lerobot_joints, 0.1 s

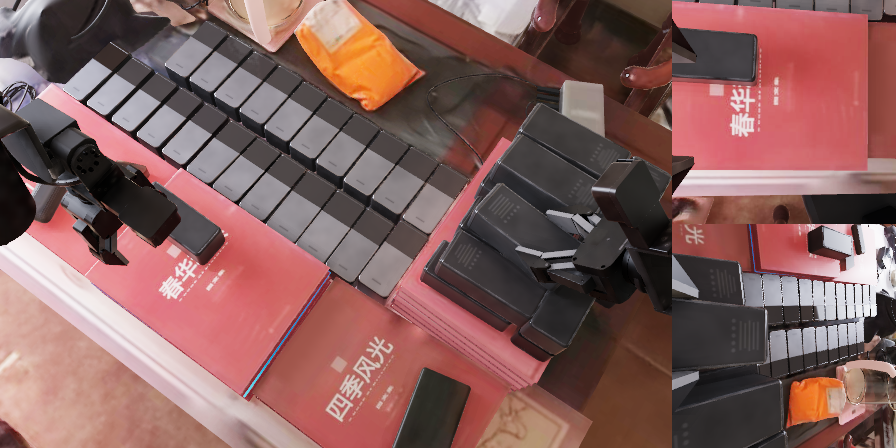R joints -58 -47 52 -103 -47 55 30, 535 -107 275, 33 63 -70, 89 -45 1, 55. L joints -71 69 -80 -86 1 -5 -78, 445 382 195, -6 -16 -99, -94 35 0, 69. Camera 207 55 994, 37 10 -92, 25 -97 0
{"right_j1.pos": -58.4, "right_j2.pos": -47.0, "right_j3.pos": 52.2, "right_j4.pos": -103.2, "right_j5.pos": -47.0, "right_j6.pos": 54.9, "right_j7.pos": 30.5, "right_grip.pos": 51, "left_j1.pos": -70.6, "left_j2.pos": 69.1, "left_j3.pos": -80.1, "left_j4.pos": -85.7, "left_j5.pos": 1.1, "left_j6.pos": -5.4, "left_j7.pos": -78.0, "left_grip.pos": 65}

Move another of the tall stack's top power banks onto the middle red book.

{"right_j1.pos": -59.4, "right_j2.pos": -46.9, "right_j3.pos": 51.8, "right_j4.pos": -103.8, "right_j5.pos": -47.9, "right_j6.pos": 56.5, "right_j7.pos": 30.8, "right_grip.pos": 13, "left_j1.pos": -70.6, "left_j2.pos": 69.1, "left_j3.pos": -80.1, "left_j4.pos": -85.7, "left_j5.pos": 1.1, "left_j6.pos": -5.4, "left_j7.pos": -78.0, "left_grip.pos": 64}
